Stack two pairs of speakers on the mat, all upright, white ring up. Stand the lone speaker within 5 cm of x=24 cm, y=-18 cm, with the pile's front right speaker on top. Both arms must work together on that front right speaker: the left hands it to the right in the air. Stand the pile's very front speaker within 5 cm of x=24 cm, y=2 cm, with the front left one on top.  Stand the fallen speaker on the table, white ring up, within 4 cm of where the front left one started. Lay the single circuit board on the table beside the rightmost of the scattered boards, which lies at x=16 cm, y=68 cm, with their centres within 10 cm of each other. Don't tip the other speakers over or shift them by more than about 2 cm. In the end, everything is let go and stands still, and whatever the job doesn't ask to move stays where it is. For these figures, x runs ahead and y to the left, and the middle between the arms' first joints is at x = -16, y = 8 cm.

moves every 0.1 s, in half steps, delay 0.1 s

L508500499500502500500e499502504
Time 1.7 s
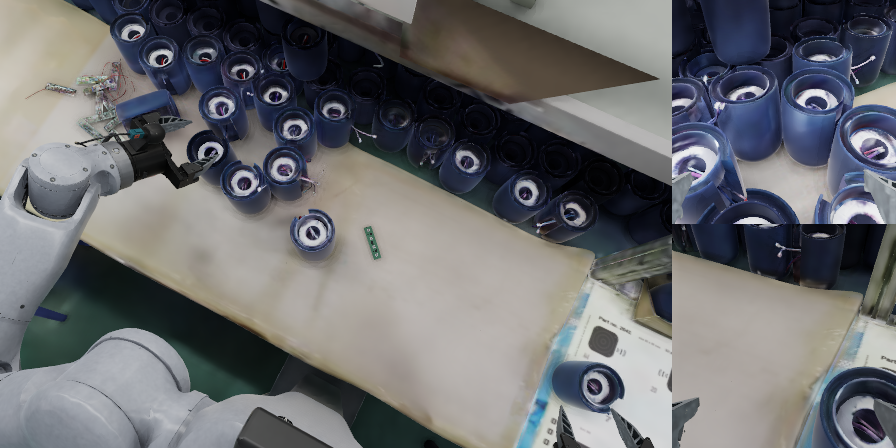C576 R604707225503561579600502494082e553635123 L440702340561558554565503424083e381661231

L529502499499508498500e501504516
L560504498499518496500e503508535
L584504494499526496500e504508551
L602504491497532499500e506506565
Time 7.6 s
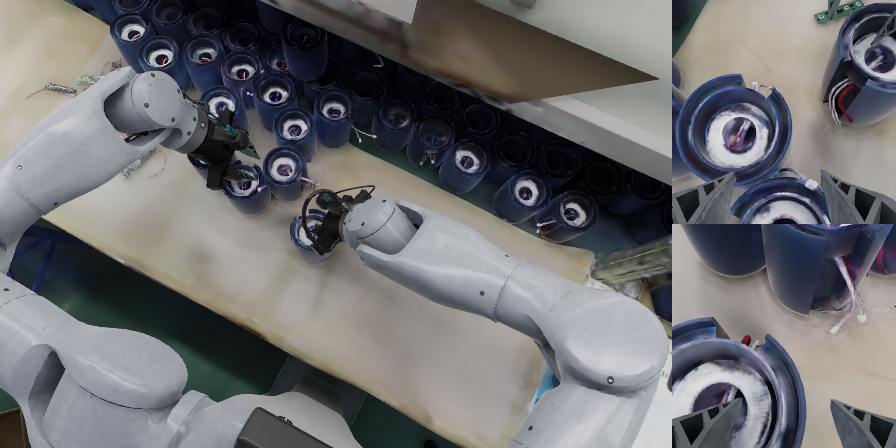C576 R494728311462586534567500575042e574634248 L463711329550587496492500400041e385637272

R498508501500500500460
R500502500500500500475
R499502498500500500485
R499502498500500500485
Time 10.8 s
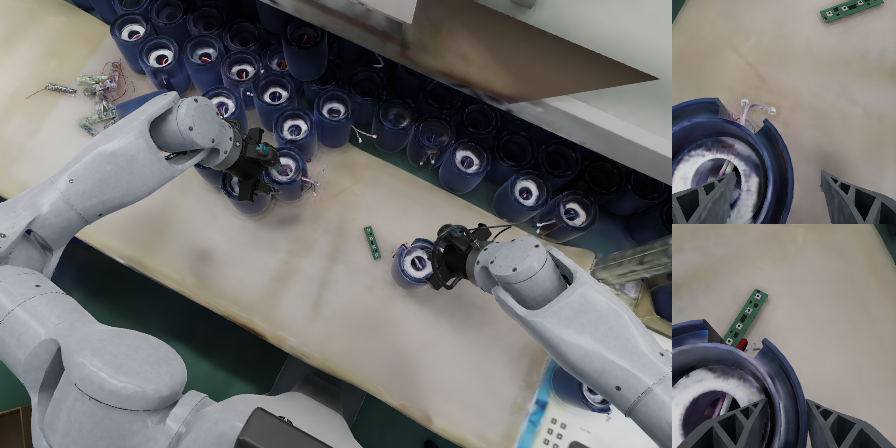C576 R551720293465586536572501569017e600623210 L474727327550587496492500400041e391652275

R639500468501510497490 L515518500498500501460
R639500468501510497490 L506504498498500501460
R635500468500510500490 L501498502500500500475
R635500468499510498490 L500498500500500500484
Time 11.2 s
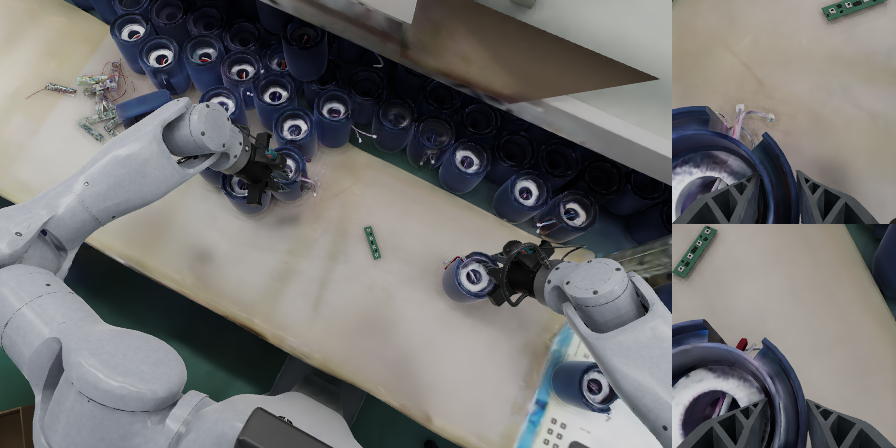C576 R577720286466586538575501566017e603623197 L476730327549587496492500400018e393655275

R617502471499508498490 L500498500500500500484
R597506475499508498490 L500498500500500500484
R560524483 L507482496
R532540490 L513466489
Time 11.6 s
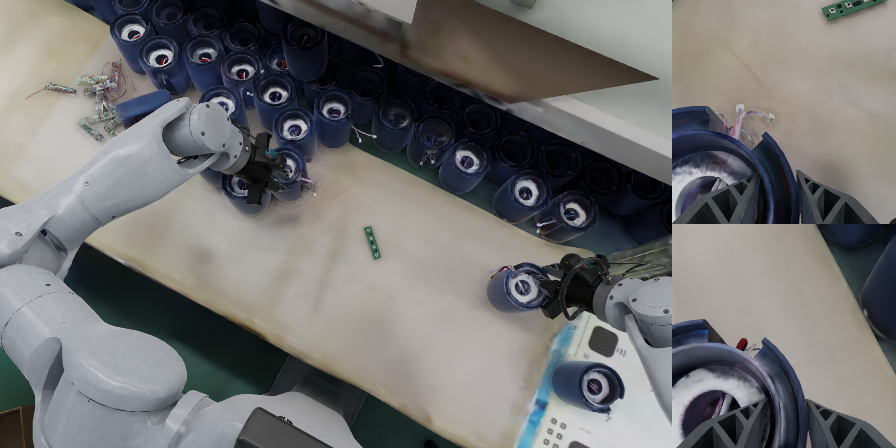C576 R597721282469586540578499562017e603624193 L476729327549587496492499400018e392655275

R510548491 L518456490
R502546493 L517458493
R498530494498500501524 L510474497
R498514494498500501524 L504488501
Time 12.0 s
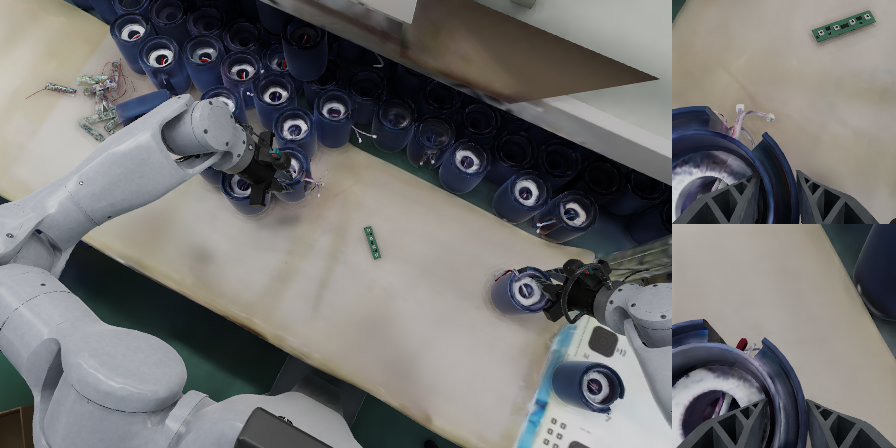C576 R598728281469586539578500562022e603626195 L479723325549587496492500400018e392653276

R499506498500500500519 L503494501
R501506496 L503496501
R501506496 L503496501
R501506496
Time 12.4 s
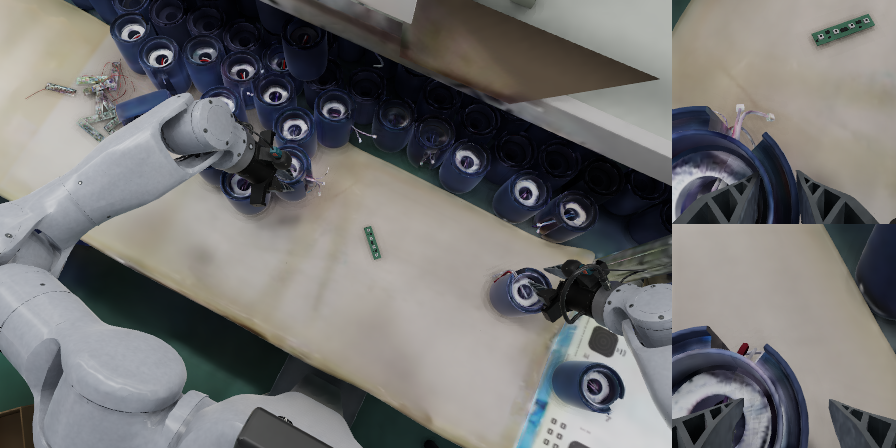C576 R597728282469586540578500562040e603626196 L479723325549587496492500400018e392653276

R501506496
R501504497
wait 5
R506480492 L518492490
R512460484 L536486480500504500490
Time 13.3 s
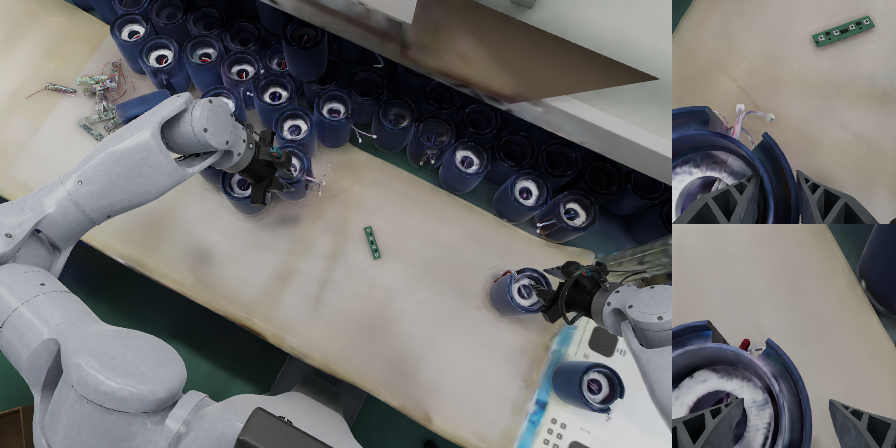C576 R598728280469587539578500562040e603625193 L480722324549587496492499400018e393654276

R509422489 L563476467501508497490
R502398493 L579472458499508498490
R477378520 L589466451499508498490
R456368541 L592464452502508499490
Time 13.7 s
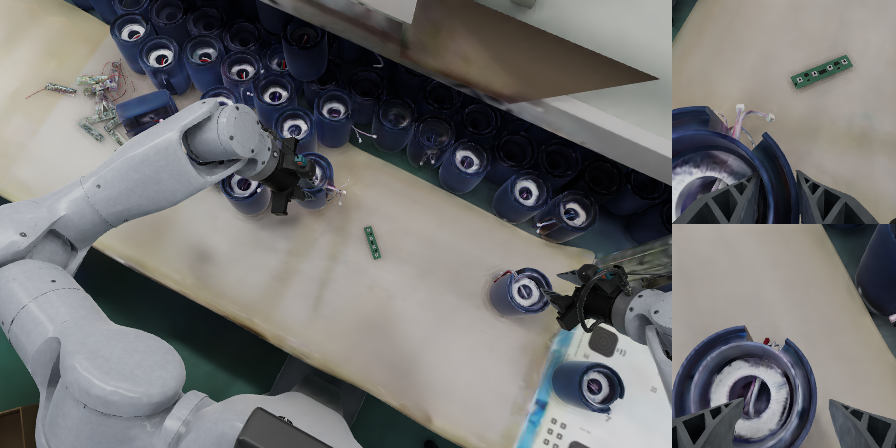C576 R597711278469587538579501561040e603621187 L494716317549587493488499401018e398658280

R441366550 L594464451502510499490
R436370550504496501500 L596464451501510497490
R416390554504484499500 L594464451501510497490
R399408559504476499500 L593464449499510498490
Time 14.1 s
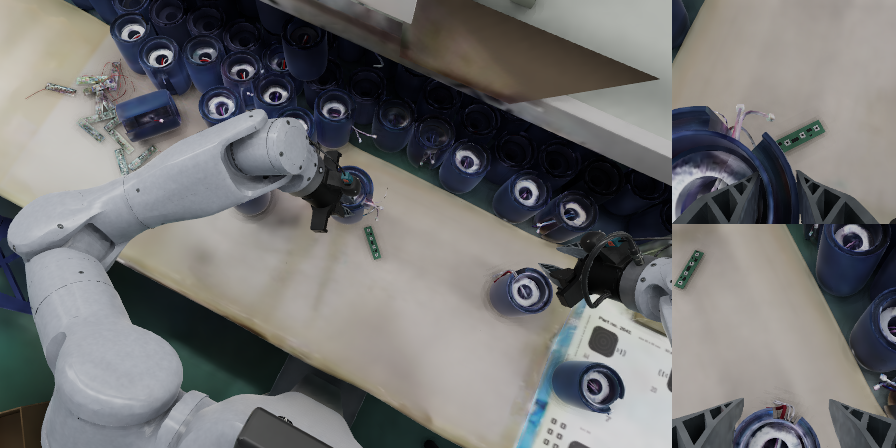C576 R584687288468587538577501564040e602615189 L512709307549587491483500402018e409661287

R396442554502470499500 L594464451499508498490
R401464551499468498500 L592464454502508499490e556386583
R424482537499476498500 L584466461506508504490e571382578
R443488526500482500500 L587464464508508504490e589402562
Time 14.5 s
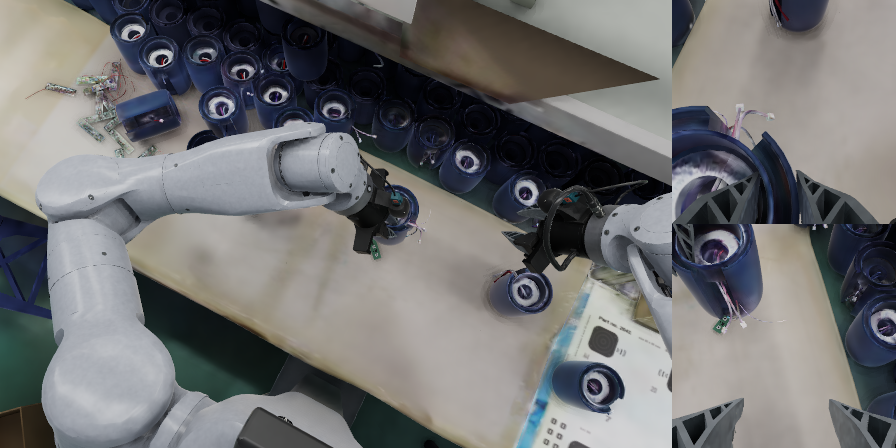C576 R565678297461587531563500578040e600609200 L531702296550586486477497403018e422652297

R473494513501492502500 L583466465507508502490
R489496506 L579470466505508503490
R498496501 L564478471503506501490e571460517
R498496501 L547484483
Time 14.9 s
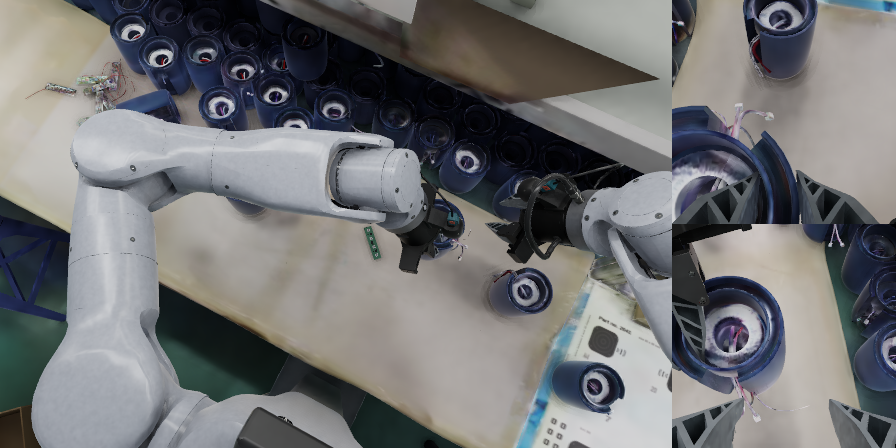C576 R562678299460587530560500580040e599608204 L546695288548586485472499404018e437640305

R498496501 L522494495
L506500500
L502502506
L500502506
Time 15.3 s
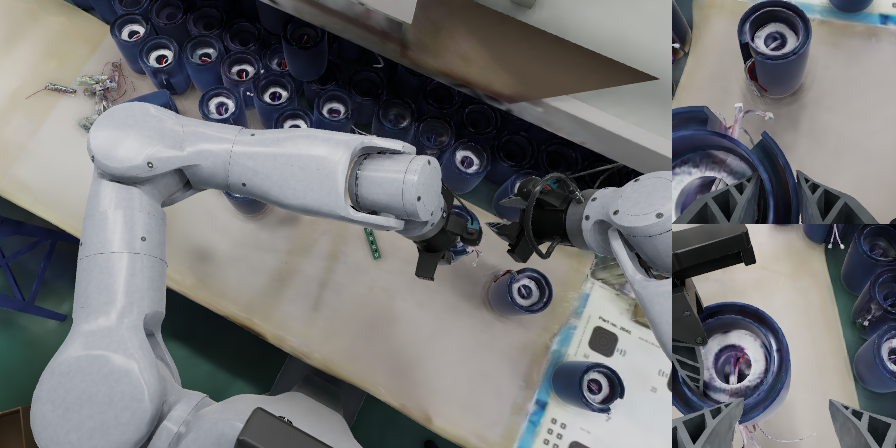C576 R562678299460586530560500580040e599608204 L549695287548586486472500404018e441638305

L500502506
L499502504
L501502504
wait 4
R491514505
R482528508
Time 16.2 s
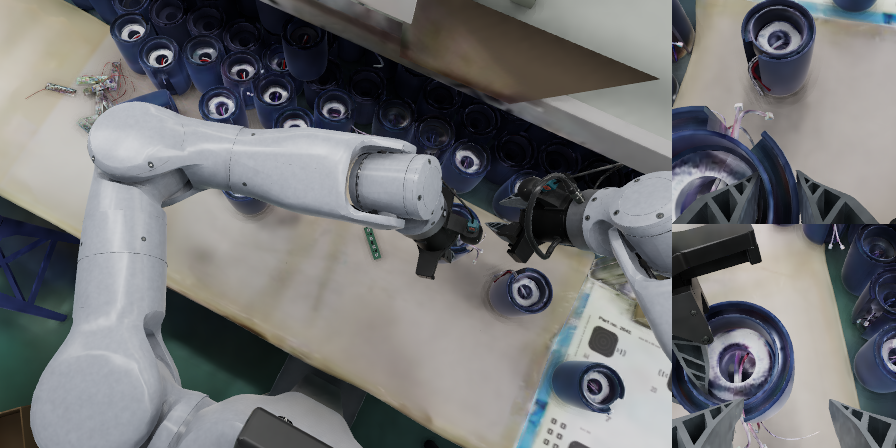C576 R562678299460586531560500580040e599609205 L549695287548587486472500404018e441638305

R471546509
R468554512
R470554512
R474550510
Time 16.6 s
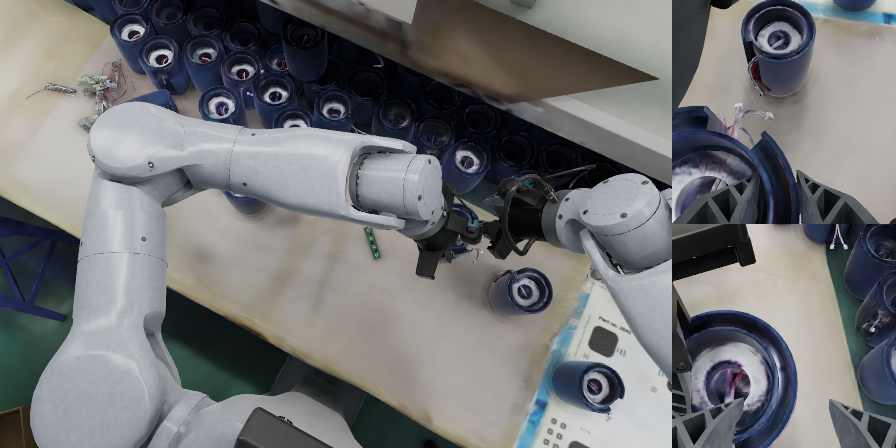C576 R556687302460586531560500580040e599611209 L549695287548587486472500404018e441638305

R480542510
R482536510
R489522506497498499461
R496510501497498499461
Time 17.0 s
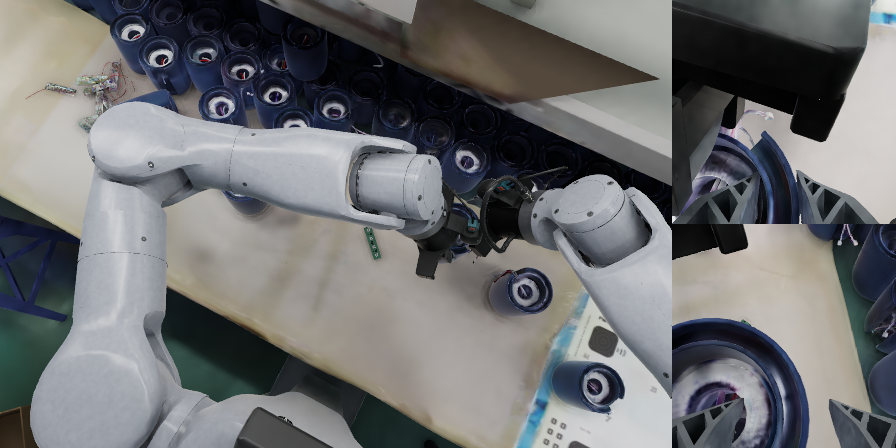C576 R553694304459586530560500580026e598613213 L549695287548587486472500404018e441638305

R501502502500500500476
R497502499500500500485
R499502498500500500485
R499502496498500501485
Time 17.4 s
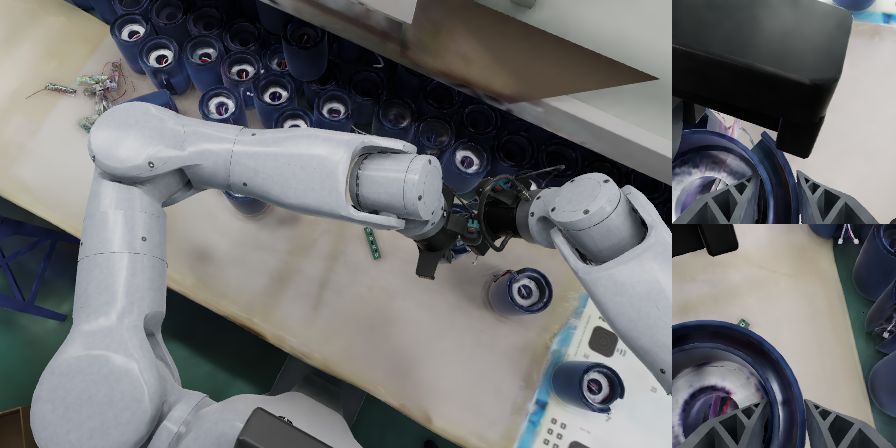C576 R553694304460587530560500580016e598613214 L549695287548587486472500404018e441638305

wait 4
L500500500500502500524
L498500501500502500524
L499500503500500500518
R502498506 L497502497
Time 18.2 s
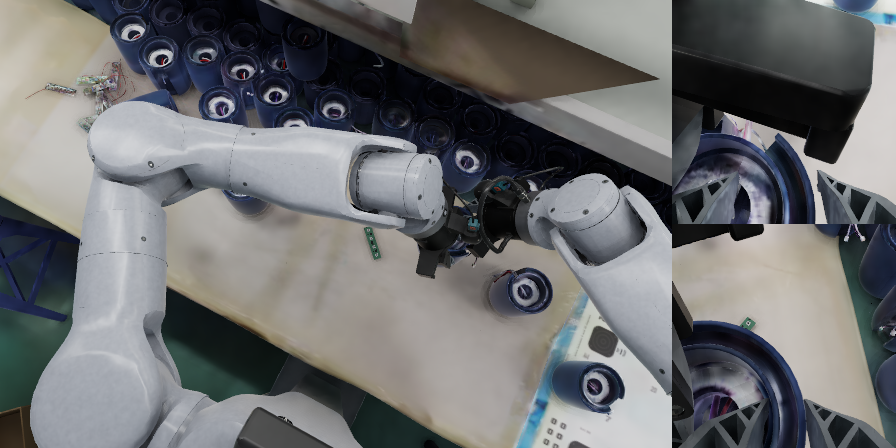C576 R553694303459587529560501580016e598613214 L549694288548586486472501404040e441637305

R502498506 L499502496
R501498504 L499502496
L499502496
L489482499
L480462504
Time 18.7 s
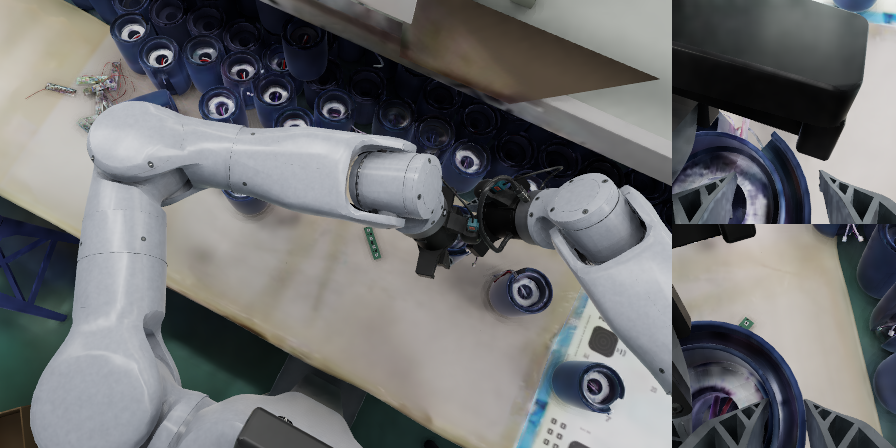C576 R553694304460587529560501580016e598613214 L548694287548587485471499404040e440635305

L465442515e463442501
L451438524e449434497
R517500493502502499490 L439462534
R532500483502504499490 L434488538
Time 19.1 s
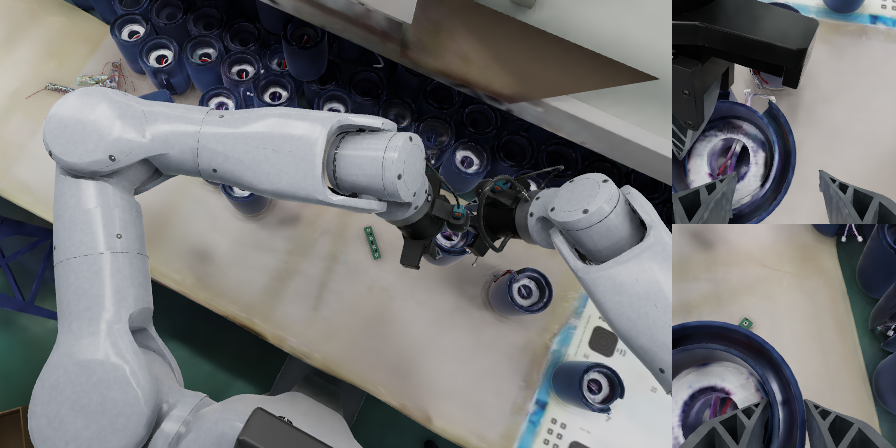C576 R554694304460587530560500580016e599614212 L539684290548586485471500404040e431627305

R560502470500510500490 L431516541503506501500
R576502461500514500490 L436526542503514503500e453464484
R598502452500518500490 L452564540506532506500e494470496
R606500445500518500490 L470594543511548507500
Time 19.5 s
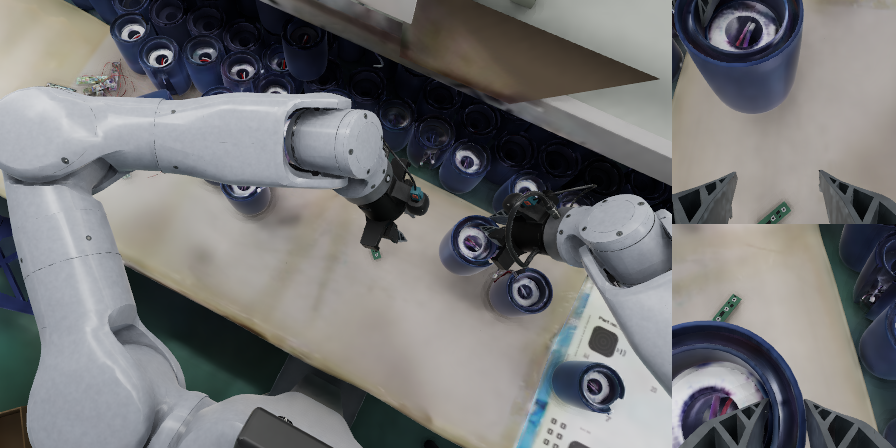C576 R568694296463587533566500575016e601615202 L528690298545587480457502410040e425623303

R612500443500520500490 L476612535507554510500
R611500446501520502490 L477614534508556512500
R598500452501518502490 L477616534508556512500
R583500459500516500490 L481614531507554510500
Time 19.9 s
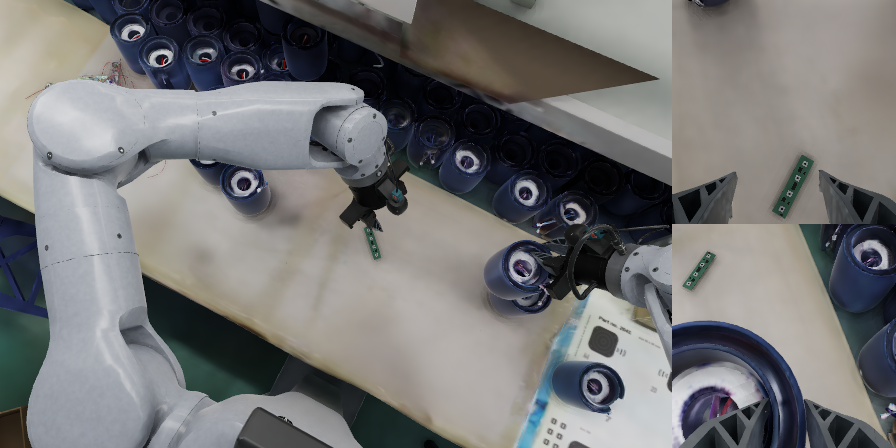C576 R589695286467587537575500566016e603618189 L523713305529591470424503435040e435626305

R560500470500510500490 L483608531507552510500e569554505
R543502478500508500490 L482602529507550510500e567558500
R521502487 L491576518504536505500
R506500494 L494554513503524503500
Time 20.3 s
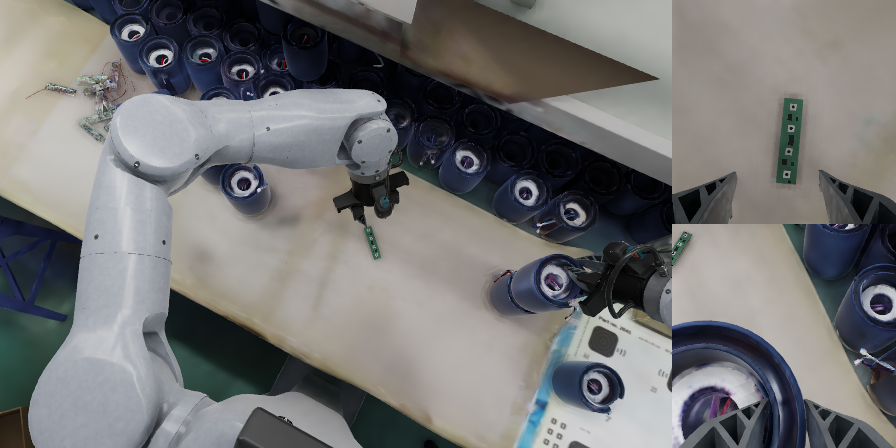C576 R598695281469587539578500562016e603619183 L519732310513594467406501466040e447634306

L496526508503512503500
L499510503
hold
hold
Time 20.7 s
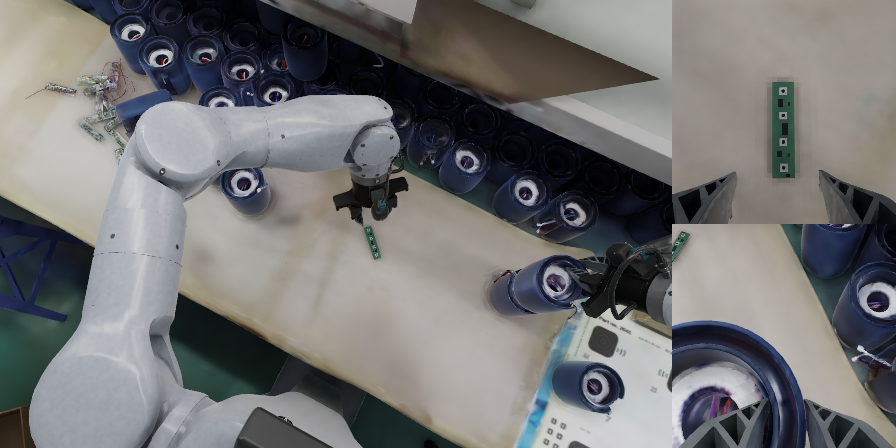C576 R598694281469587539578500562016e603619183 L519735311510594467405500470040e451637305

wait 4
R500514500 L501516491
R500526500 L504530480
R499532498 L506548467
R498528501 L508558458
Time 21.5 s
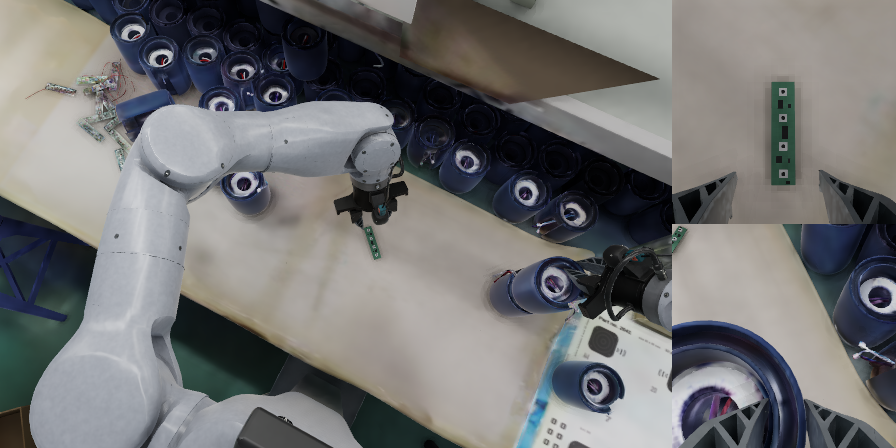C576 R598698281469587539578500562016e603620183 L520741309510594469405500470040e452639305

R498516501500500500526 L505554463
R498508501500500500526 L506542473
R500504500500500500520 L506534486
L505532488
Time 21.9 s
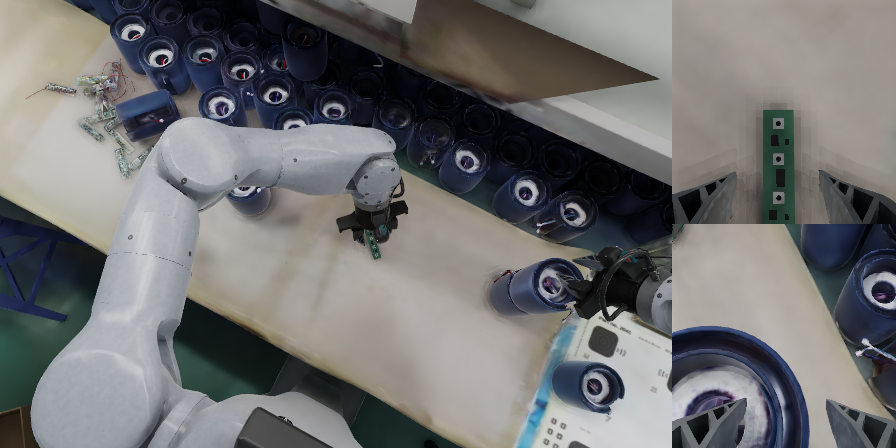C576 R598700281469587539579500562040e603620183 L521750303510594468404500471040e454644304

R505482490 L502518493499500498461
R512462484 L501506496499500498461
R529434466505500503500 L499502498500500500476
R539418450508500506500 L499502498500500500485
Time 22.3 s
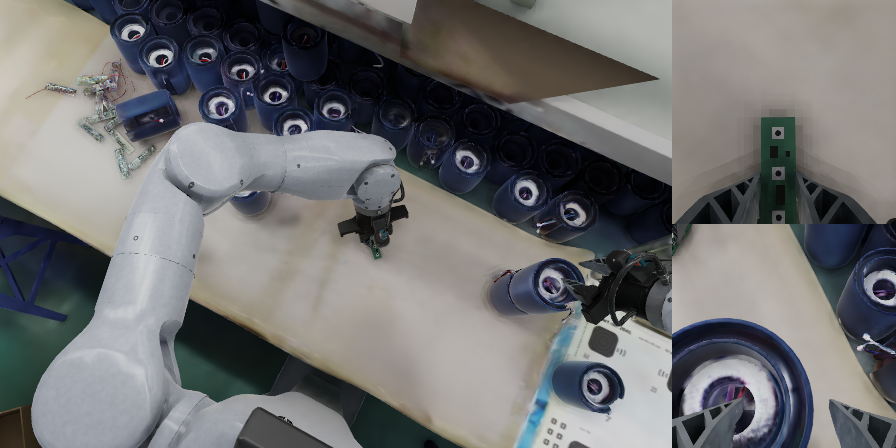C576 R600693277468587538577501563040e602621178 L521752302510594468404501471016e455645303

R548424439513504508500 L499502498500500500485
R551436431518504511500 L499502498500500500485
R542456442516504510500 L493484498
R531470461511504507500 L487464498
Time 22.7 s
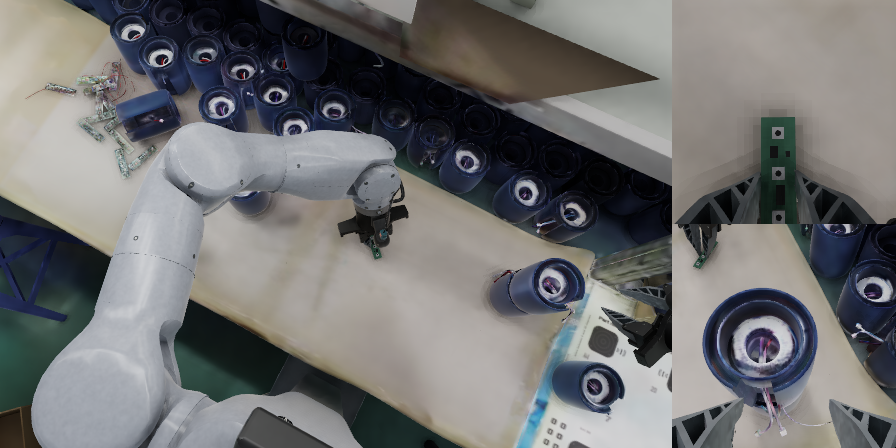C576 R608681264462580546578501563040e599626166 L520752302510594468404500471016e454644304

R515484481505502503500 L486452502
R509494495 L490452503
L497472503e480492502
L501488504e490502501
